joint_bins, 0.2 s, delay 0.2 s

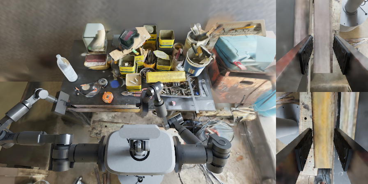R joints 145 -114 -106 -83 14 135 -51, 369 -2 44, 0 19 -98, 100 0 0, 31. L joints -106 -8 121 -114 -103 69 69, 371 535 44, -1 -46 -89, -100 0 1, 31. Camera -109 -4 1235, 47 2 -88, 1 -100 -1

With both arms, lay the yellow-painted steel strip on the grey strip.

131 128 129 132 128 126 126 0 121 121 129 132 131 135 126 0
